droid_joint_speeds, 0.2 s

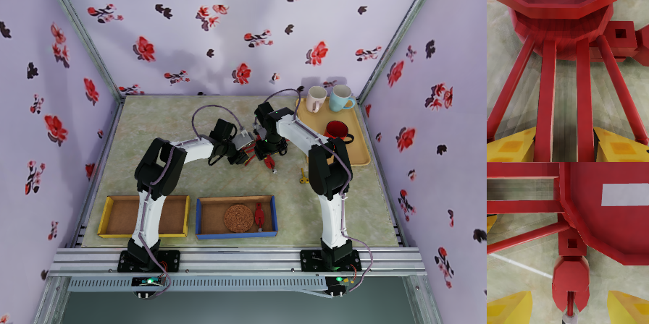R joints 26 122 100 -62 0 0, 390 -110 61, 9 4 -99, 45 -89 1, 52. L joints -30 125 80 -8 22 26, 422 -15 17, 29 -61 -73, -90 -44 1, 33. Camera -174 2 949, 51 -1 -86, -1 -100 1

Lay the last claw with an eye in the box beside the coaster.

[0.00, 0.03, -0.14, 0.15, 0.00, 0.00, 0.43, 0.00, 0.06, 0.00, 0.04, 0.01, 0.02, 0.72]
